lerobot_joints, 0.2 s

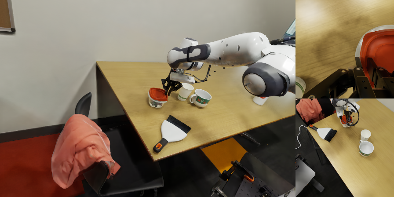R joints 4 59 -31 -73 31 125 8, 710 -221 100, 0 0 -100, 65 76 0, 17. Camera 295 649 666, 43 -70 -56, -70 -66 28
{"j1.pos": 3.8, "j2.pos": 59.2, "j3.pos": -30.7, "j4.pos": -73.3, "j5.pos": 31.1, "j6.pos": 125.4, "j7.pos": 7.6, "grip.pos": 19}

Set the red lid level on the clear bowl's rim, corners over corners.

{"j1.pos": 4.5, "j2.pos": 57.3, "j3.pos": -31.4, "j4.pos": -74.1, "j5.pos": 30.3, "j6.pos": 123.9, "j7.pos": 8.0, "grip.pos": 25}
